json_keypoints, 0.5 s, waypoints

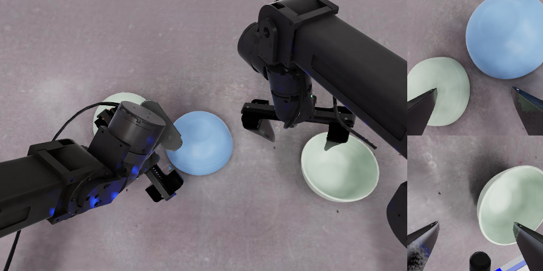R 364 -145 87, -11 -30 -95, -30 -90 32, 88. L 351 114 67, 62 -10 -78, -65 -63 -42, 88. Camera 79 4 604, 49 3 -87, 5 -100 0
{"right": {"points": [377.8, -109.0, 200.9, 380.9, -97.0, 69.8, 348.0, -193.9, 104.8]}, "left": {"points": [276.9, 126.3, 161.0, 315.8, 79.3, 44.3, 385.8, 148.1, 90.2]}}

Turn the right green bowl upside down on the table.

{"right": {"points": [375.9, -110.0, 199.1, 376.6, -99.9, 67.8, 343.9, -196.5, 105.1]}, "left": {"points": [277.7, 130.1, 151.4, 307.5, 50.6, 50.7, 380.2, 129.2, 68.6]}}
